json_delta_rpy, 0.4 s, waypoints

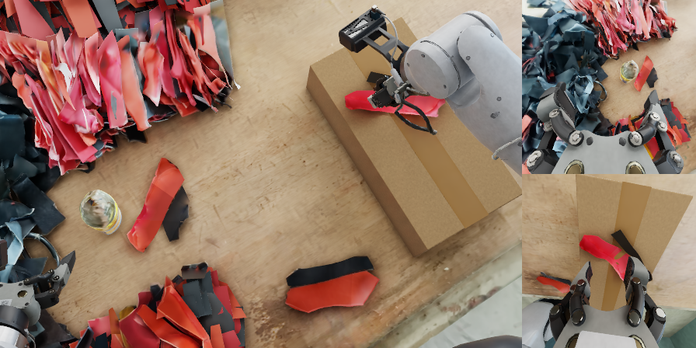R 536 -268 158, 24 9 -97, 32 -95 0, 59. L 459 345 213, 78 -22 -59, -27 -96 -1, 121. Camera 233 65 1119, 24 -9 -97, -34 -94 0

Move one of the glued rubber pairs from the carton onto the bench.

{"right": {"position": {"x": 5.1, "y": 17.3, "z": -0.5}, "rotation": {"roll": -0.2, "pitch": 0.1, "yaw": 25.7}}}
